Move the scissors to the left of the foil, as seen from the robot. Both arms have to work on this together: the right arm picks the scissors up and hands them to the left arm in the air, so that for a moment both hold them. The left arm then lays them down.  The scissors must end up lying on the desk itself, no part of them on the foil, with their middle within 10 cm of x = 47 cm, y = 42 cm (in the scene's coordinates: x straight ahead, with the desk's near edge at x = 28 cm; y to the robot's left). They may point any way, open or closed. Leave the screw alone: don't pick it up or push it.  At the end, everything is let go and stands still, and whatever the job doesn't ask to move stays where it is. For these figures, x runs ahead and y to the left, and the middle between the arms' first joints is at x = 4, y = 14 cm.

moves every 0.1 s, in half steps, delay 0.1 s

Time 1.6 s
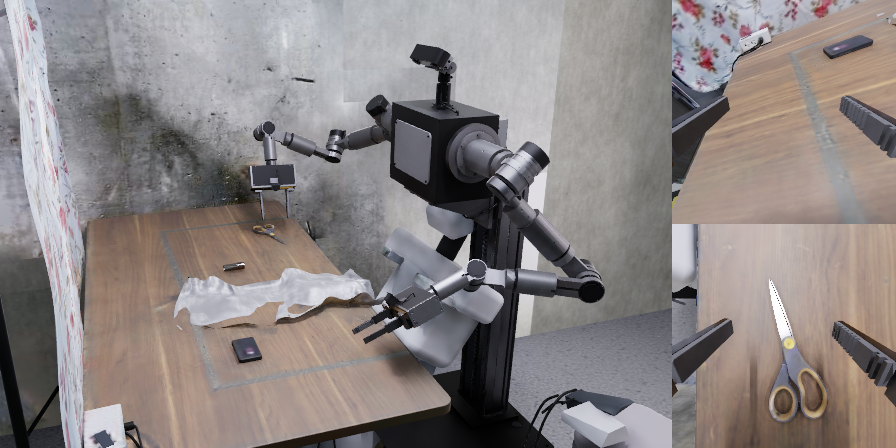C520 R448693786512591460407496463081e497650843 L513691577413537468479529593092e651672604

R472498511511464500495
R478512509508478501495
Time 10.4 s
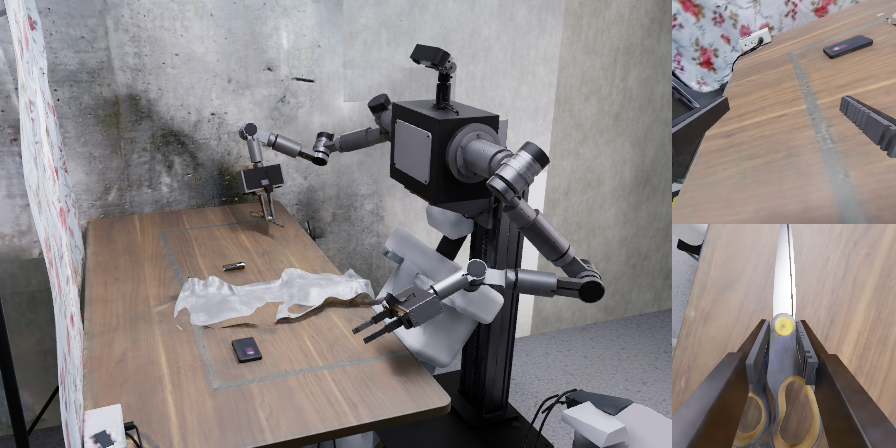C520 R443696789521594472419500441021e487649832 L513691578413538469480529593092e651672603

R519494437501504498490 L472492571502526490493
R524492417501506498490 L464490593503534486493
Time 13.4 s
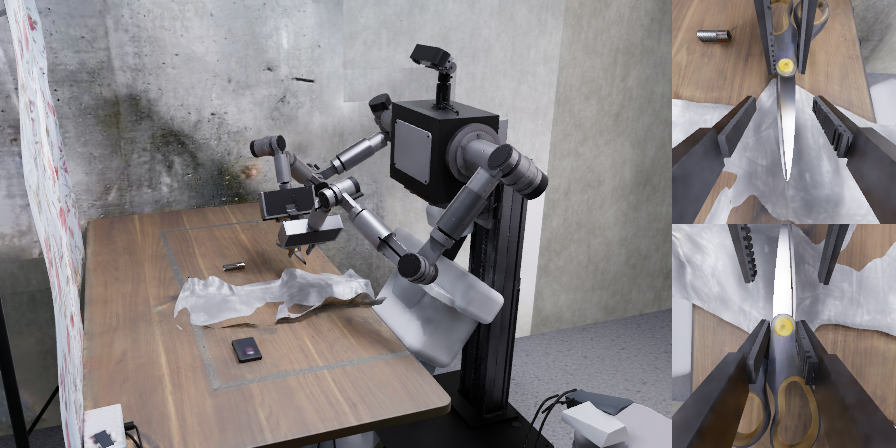C520 R471687695515594469408502461021e485657765 L474687687474573563593500537045e545657599

L498512510500500500460
L501502504500500500460
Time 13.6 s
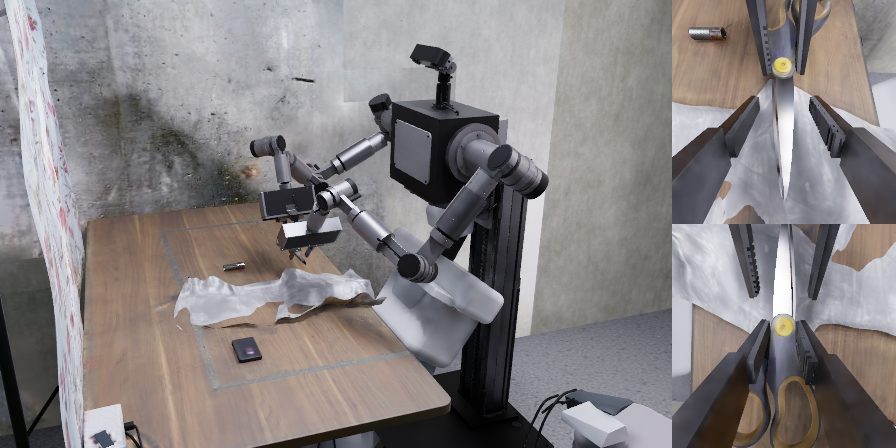C520 R471687695515594469408502461021e485657765 L473689688475573563593500537036e545658601

L501500503500500500470
L500500500500500500483
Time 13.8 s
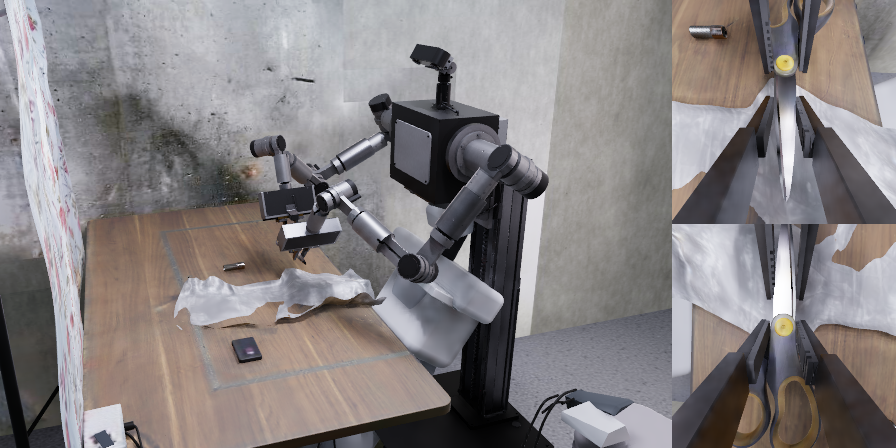C520 R471687695515594469408502461021e485657765 L473689688475573563593500538017e545659601

L500500500500500500485
L500500500500500500485
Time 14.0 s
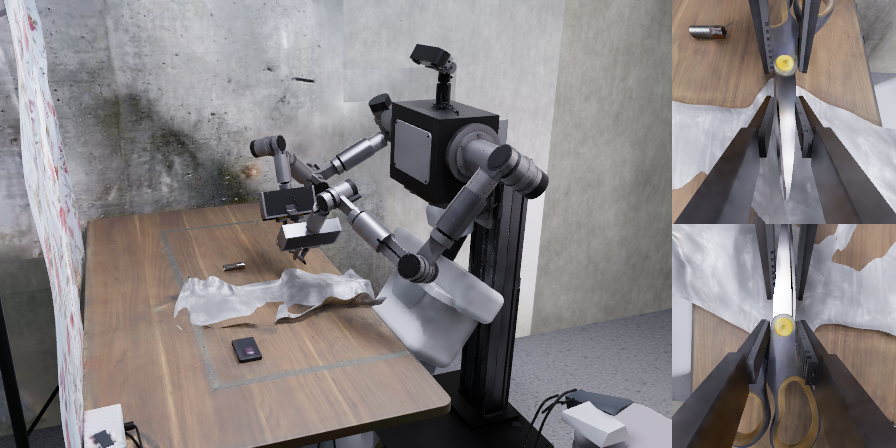C520 R471687695515594469408502461021e485657765 L473689688475574563593500538016e545659601

L500500500500500500485
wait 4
R500500500500500500540
R500500500500500500540
R497478508500500500532
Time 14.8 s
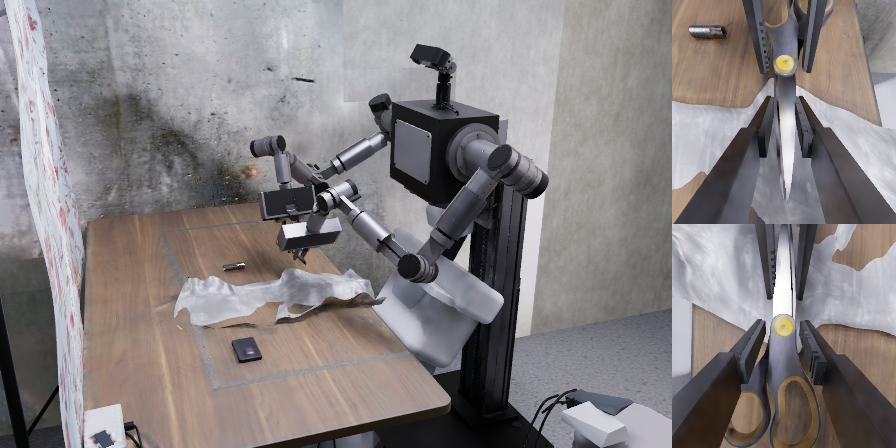C520 R471687695515594469408502461034e485657765 L473689688475574563593500538016e545659601

R493458514500500500519
R478446537500500500506 L506500479500498500490e516518502
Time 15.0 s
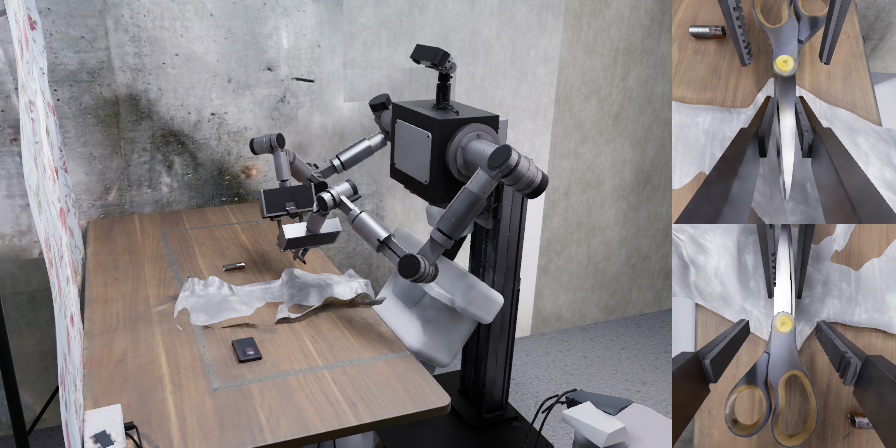C520 R470684696515594469408502462057e484656765 L473689688475574563593500538016e545659601

R469440557e478476507 L513500458500494500490e526524488
R462462563e485488518 L523504430498490499490
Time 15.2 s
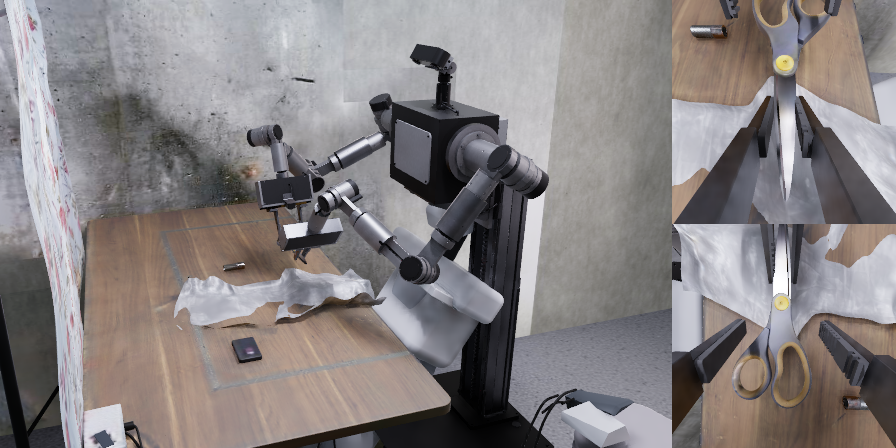C520 R467678701515594469408502462060e482653766 L474689686474573563592500538016e547661601

R460486564 L529504408496488499490
R466496552 L533504393496486499490
